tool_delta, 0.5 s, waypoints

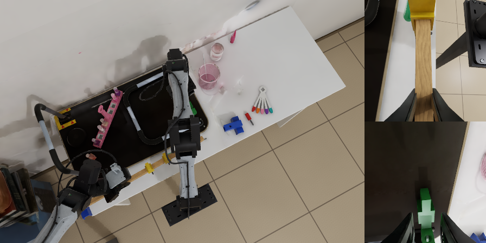R 10 1175 426, 16 99 -3, 87 -12 47, 30. L -205 1135 78, 63 75 21, 49 -17 -85, 16. Camera 1249, 0 97 26, 100 0 0

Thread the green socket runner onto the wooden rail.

R500499527500500500499 L500500500500500500484
